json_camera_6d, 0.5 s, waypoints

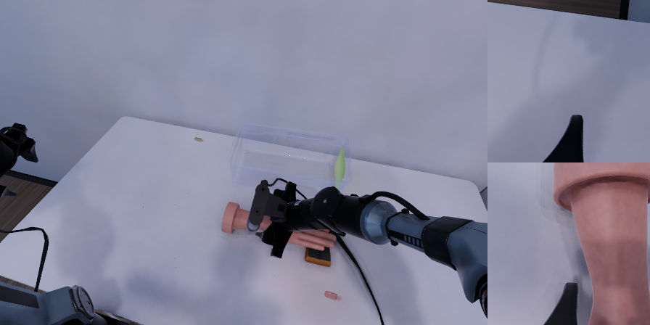R 52 136 608, -44 26 86, 27 -87 41, 69. L -481 27 550, -20 43 88, 16 -87 46, 77. Camera 603, 0 -67 -74
{"right": {"position": [0.052, 0.136, 0.608], "rotation": [-0.855, -0.411, -0.318, 0.269, -0.874, 0.405], "gripper": 0.069}, "left": {"position": [-0.481, 0.027, 0.550], "rotation": [-0.967, -0.231, -0.111, 0.155, -0.874, 0.461], "gripper": 0.077}}

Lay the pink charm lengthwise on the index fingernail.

{"right": {"position": [0.093, 0.139, 0.547], "rotation": [-0.885, -0.407, -0.228, 0.264, -0.840, 0.474], "gripper": 0.056}, "left": {"position": [-0.481, 0.027, 0.550], "rotation": [-0.967, -0.231, -0.112, 0.155, -0.874, 0.460], "gripper": 0.078}}
